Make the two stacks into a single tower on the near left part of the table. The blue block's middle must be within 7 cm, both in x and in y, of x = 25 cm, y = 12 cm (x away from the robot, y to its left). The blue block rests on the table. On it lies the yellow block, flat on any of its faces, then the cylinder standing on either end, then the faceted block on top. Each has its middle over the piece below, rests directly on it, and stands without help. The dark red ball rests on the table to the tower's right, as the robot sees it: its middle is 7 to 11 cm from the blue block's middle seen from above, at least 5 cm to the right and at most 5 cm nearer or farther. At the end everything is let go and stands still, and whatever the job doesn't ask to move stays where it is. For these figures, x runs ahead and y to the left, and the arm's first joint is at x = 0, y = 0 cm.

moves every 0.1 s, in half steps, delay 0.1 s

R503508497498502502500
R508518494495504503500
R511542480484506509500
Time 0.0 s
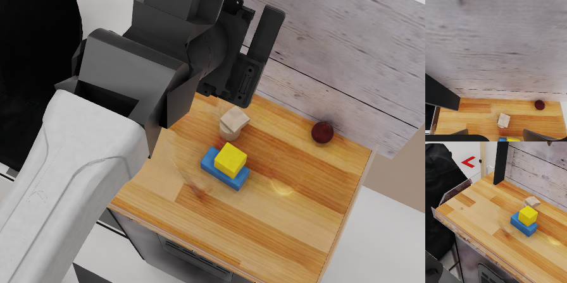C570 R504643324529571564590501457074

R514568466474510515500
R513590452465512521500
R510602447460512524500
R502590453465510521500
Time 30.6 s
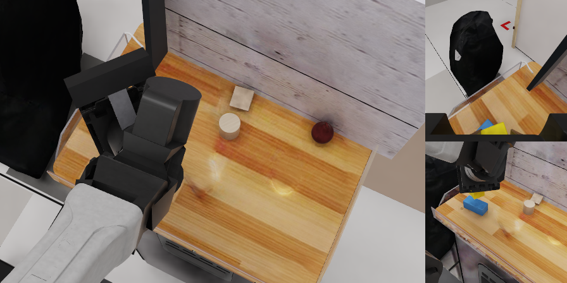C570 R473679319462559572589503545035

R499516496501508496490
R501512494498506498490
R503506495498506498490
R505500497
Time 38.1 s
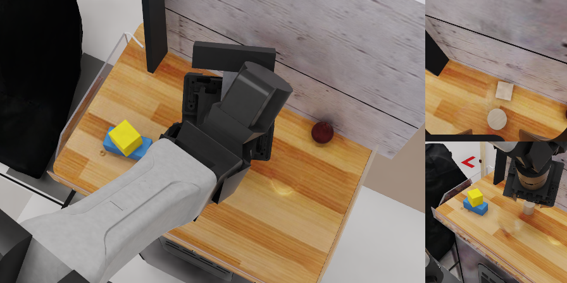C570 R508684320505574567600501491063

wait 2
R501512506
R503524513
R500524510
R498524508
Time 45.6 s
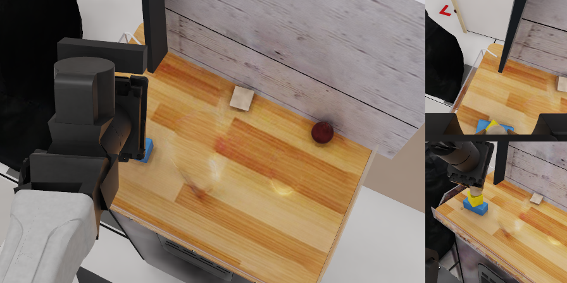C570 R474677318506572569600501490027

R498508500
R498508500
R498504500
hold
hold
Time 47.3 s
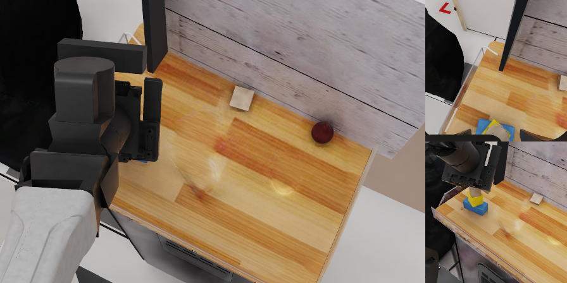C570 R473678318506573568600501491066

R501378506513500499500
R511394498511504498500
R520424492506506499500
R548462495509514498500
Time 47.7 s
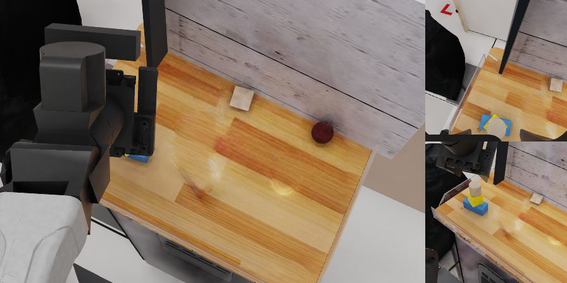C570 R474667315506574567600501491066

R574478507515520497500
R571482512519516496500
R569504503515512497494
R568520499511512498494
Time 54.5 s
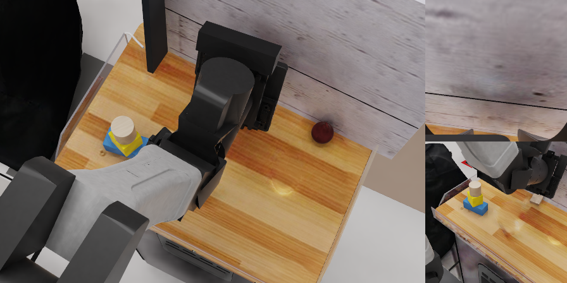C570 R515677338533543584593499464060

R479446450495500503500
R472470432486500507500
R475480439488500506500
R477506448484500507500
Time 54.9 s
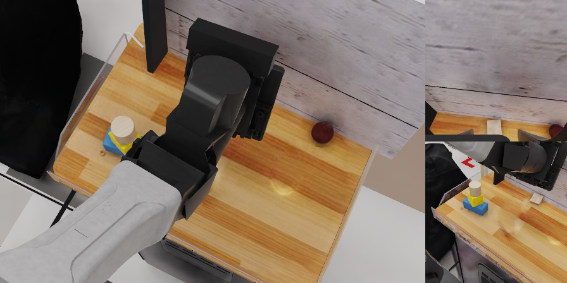C570 R511671328531551580593500464060

R476532453479498510500
R479538465482498508500
R494534490491500504500
R501536506
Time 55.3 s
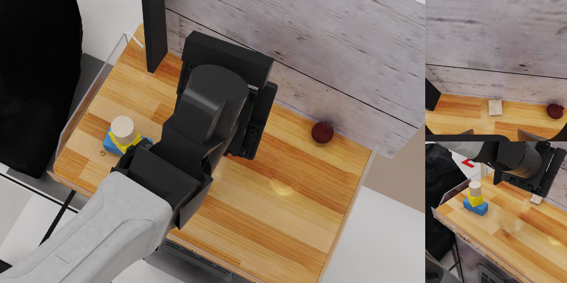C570 R509674323529558576593500464060

R502546511
R498546508493500505500
R495540503495500503500
R493534503
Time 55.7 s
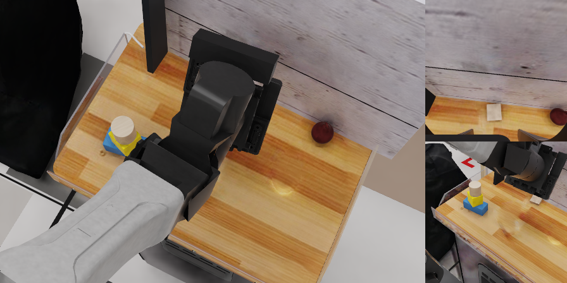C570 R511678327529558576593500464060

R492532500
R490536498493500505500
R492536498493502505500
R494534501493502505500
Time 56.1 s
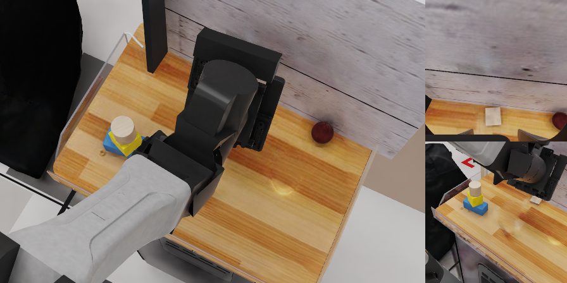C570 R512680328529558576593500464060

R492526498
R490518498
R492510498
R492510498
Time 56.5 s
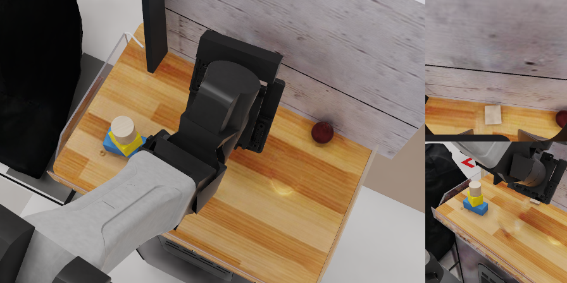C570 R512682328528559575593501464060

R490510498
R490510498
R493510496
R497510495
R497508493
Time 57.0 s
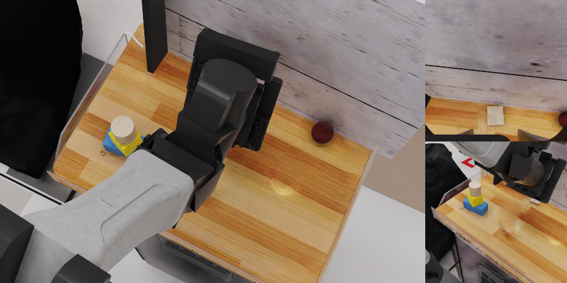C570 R511683329528560575593501464060

R497508493
R497506495
R497506495
R497506495
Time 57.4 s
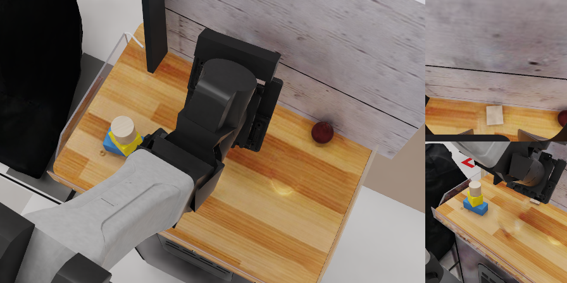C570 R511683329529560575593501464060

R497506495
R497506495
R497504497
hold
hold
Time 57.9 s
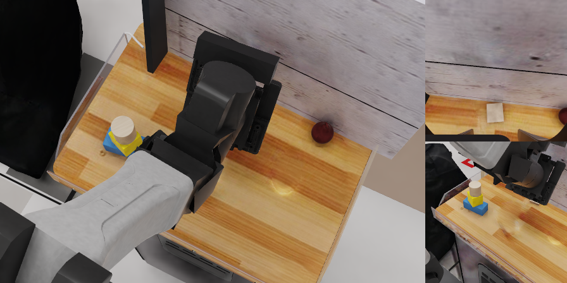C570 R511684328528560575593501464060

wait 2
R503514513505498497500
R507528524509498496500
R502534517
R500538510500498502500
R504528517504500499500
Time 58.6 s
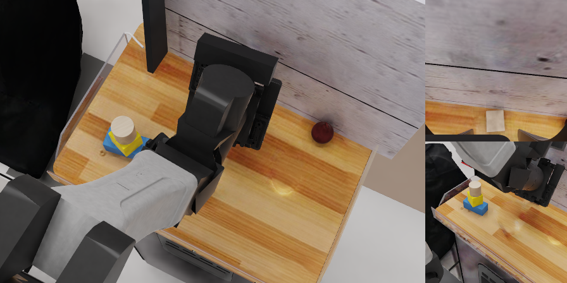C570 R512688331529556577593500464060

R507524522
R501522513
R502518509502500500500
R507510514507500497500
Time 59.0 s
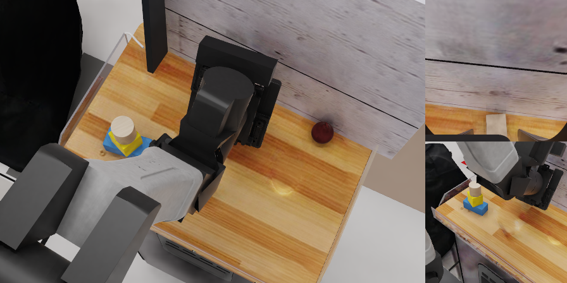C570 R513691334530554579594500465060

R506512512
R502518509502500500500
R504516511504500501500
R504514511504500499500
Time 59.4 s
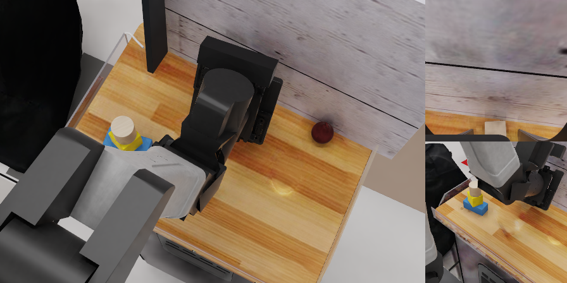C570 R514692336531551581593500464060

R501512506
R500508502
hold
hold
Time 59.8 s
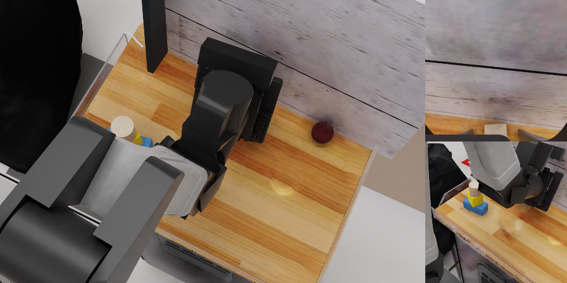C570 R514693337531550581593500465060

hold
R502502502500500502460
R500502500500500502460
R502500502502500500467
R502500502502500500485
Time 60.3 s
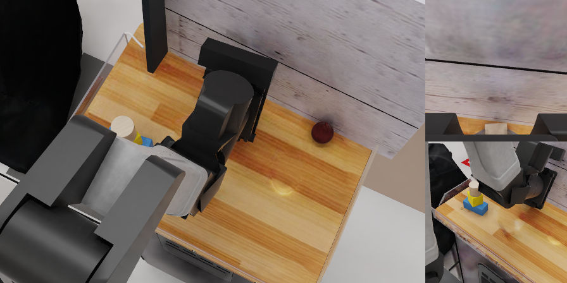C570 R514694337531550581593500464026

R502500500500500500486
R500500500500500500486
hold
R508456512510500494490
R515414526519500488490
R515376526521500488490
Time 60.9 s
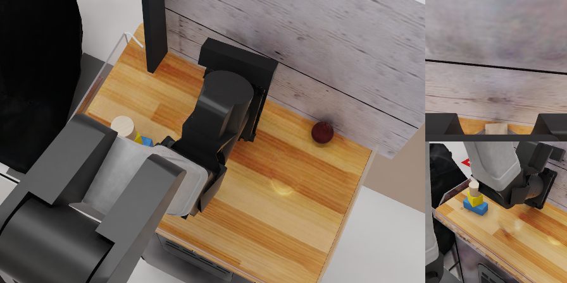C570 R514692337531549581593500464026

R515350526519500490490
R496356507516500491490
R478370489514500493490
R458402470513502495490
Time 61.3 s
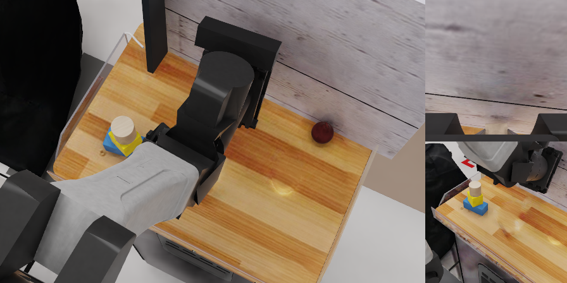C570 R512676336531547583594500465026

R449426464513504495490
R443448452511506496490
R462480459504506499490
R464482461504508499490
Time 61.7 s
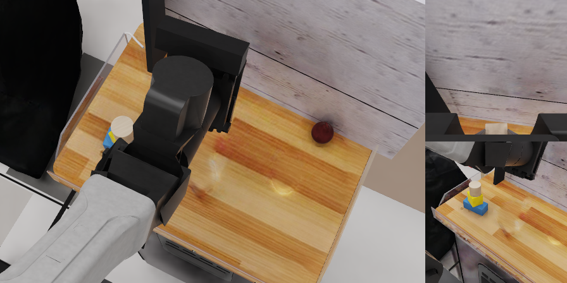C570 R504667331531542585594501465026

R454480457504508499490
R438474447506506499490
R463474463508508500490
R462480471504510501490
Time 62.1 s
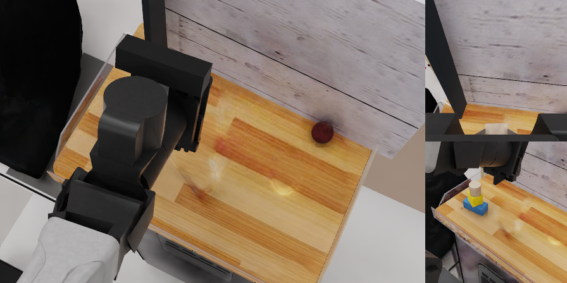C570 R494663324531541586594502465026

R447494470495512503490
R435492469495512505490
R460480479502516502490
R473476492504518501490
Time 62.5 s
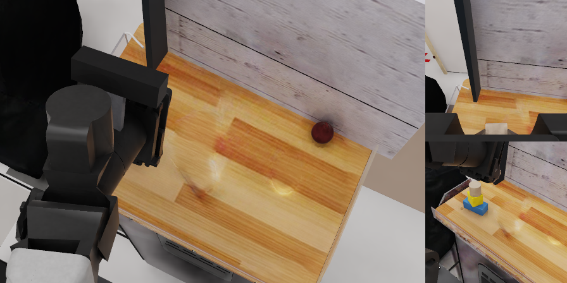C570 R482667318530549582594501466026

R477474501504516499490
R476472507504514499490
R481470510506514499490
R487468511506512499490
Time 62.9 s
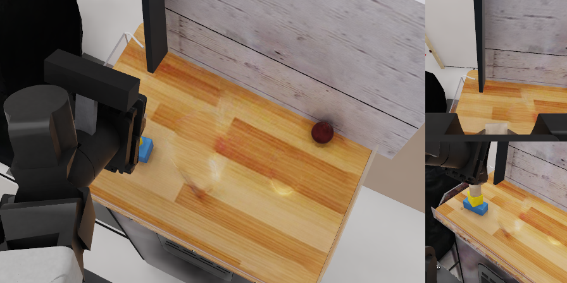C570 R477668317533552579593498462026

R493468511508510500490
R497472512508508500490
R497478512510506500490
R495482513508506500490
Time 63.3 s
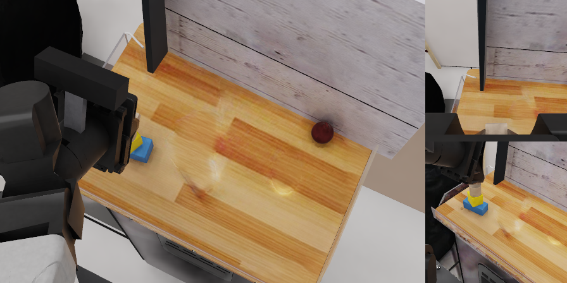C570 R476669317536553577591498460025

R493486513508504500490
R495490511508504500490
R498486510508502500490
R501488504506502499490
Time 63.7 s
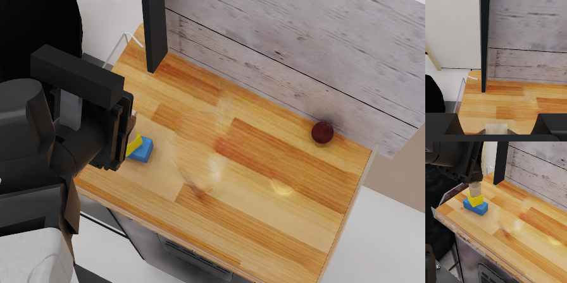C570 R475669318536551578591499459025

R502492502
R502492502
R500492502
R500494500
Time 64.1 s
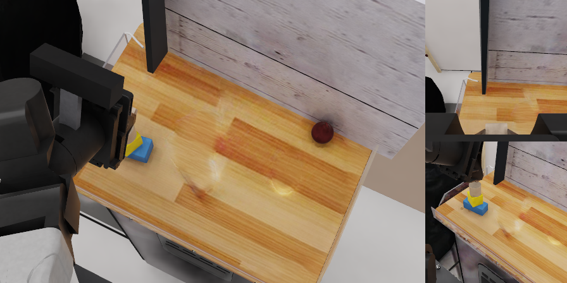C570 R475668319537550578591499458025

R500494500
R500494500
R500496500
hold
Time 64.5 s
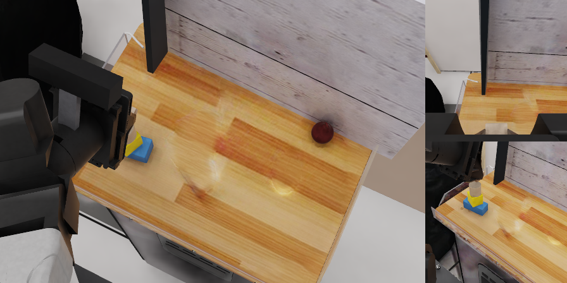C570 R475667319537549579591499458025

hold
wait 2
R498508498
R497514497
R495520495
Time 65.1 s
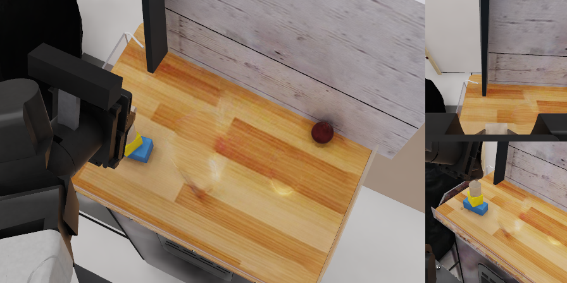C570 R474667319537548579591500458025

R497518493
R499520494
R501520496
R501520496
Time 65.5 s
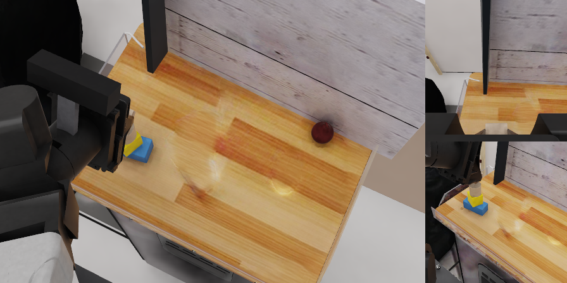C570 R474669319537548580591500458025

R501516496
R501512496
R500510498
R500510498
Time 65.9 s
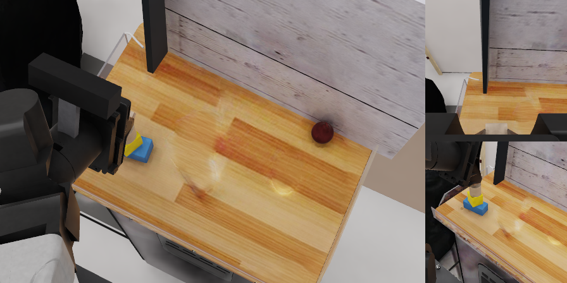C570 R474670318537548580591500458025

R500510498
R500506498
hold
hold
